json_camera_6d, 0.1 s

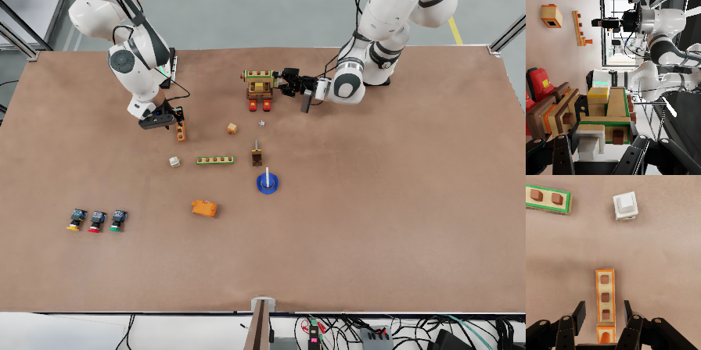R -372 -209 994, 6 32 95, -98 21 -1, 53. L 45 -390 972, -97 -22 11, -3 -32 -95, 63. Camera 928, -2 -33 -94
{"right": {"position": [-0.372, -0.209, 0.994], "rotation": [0.205, 0.923, -0.326, -0.977, 0.213, -0.010], "gripper": 0.053}, "left": {"position": [0.045, -0.390, 0.972], "rotation": [-0.246, 0.919, -0.307, -0.031, -0.324, -0.946], "gripper": 0.063}}

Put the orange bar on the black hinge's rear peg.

{"right": {"position": [-0.371, -0.206, 1.006], "rotation": [0.205, 0.923, -0.325, -0.977, 0.212, -0.014], "gripper": 0.053}, "left": {"position": [0.045, -0.390, 0.972], "rotation": [-0.247, 0.919, -0.307, -0.031, -0.324, -0.945], "gripper": 0.023}}
